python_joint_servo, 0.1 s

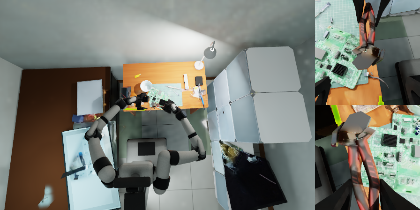R joints -12 61 -18 -117 18 30 -53, 468 -184 109, 23 60 -77, 93 -37 -1, 32. L joints -57 25 -66 -76 30 8 -54, 487 -57 155, -10 -72 -68, -99 13 1, 89. Camera 212 -131 1465, 19 -1 -98, -4 -100 0
right.servo_j([-0.214, 1.069, -0.321, -2.041, 0.316, 0.532, -0.921])
right.gripper.move(0.032)
left.servo_j([-1.003, 0.443, -1.145, -1.319, 0.518, 0.148, -0.947])
left.gripper.move(0.089)

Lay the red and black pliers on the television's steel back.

right.gripper.move(0.000)
left.servo_j([-0.974, 0.382, -1.151, -1.286, 0.487, 0.156, -0.912])
left.gripper.move(0.090)
